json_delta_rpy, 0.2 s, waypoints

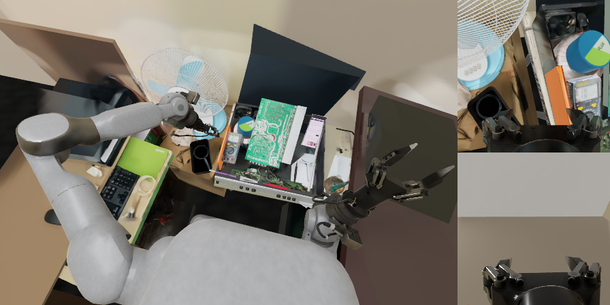R 333 -345 620, 43 -33 84, -18 -94 -28, 88. L 528 176 93, 19 -32 -93, -22 -94 27, 87. Camera 100 -7 1028, 36 8 -93, 23 -97 0

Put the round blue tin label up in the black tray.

{"right": {"position": {"x": 0.1, "y": -0.1, "z": -0.1}}, "left": {"position": {"x": 21.6, "y": -20.4, "z": 20.1}, "rotation": {"roll": 3.7, "pitch": -5.9, "yaw": -16.3}}}
